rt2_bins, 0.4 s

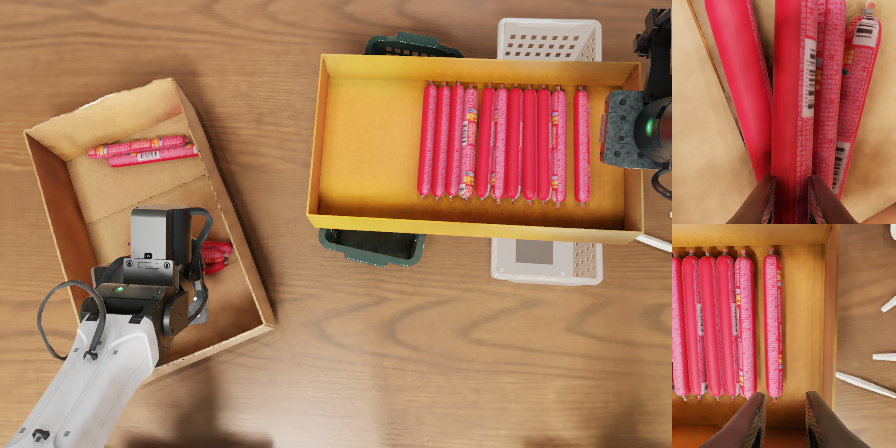R 381 -239 223, 32 1 -95, -6 -100 -3, 21. L 264 275 43, 31 19 -93, 94 11 34, 17. Camera 144 -3 875, 21 9 -97, 2 -100 -9

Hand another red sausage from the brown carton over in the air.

0 128 143 139 144 130 129 201 123 130 163 127 113 128 230
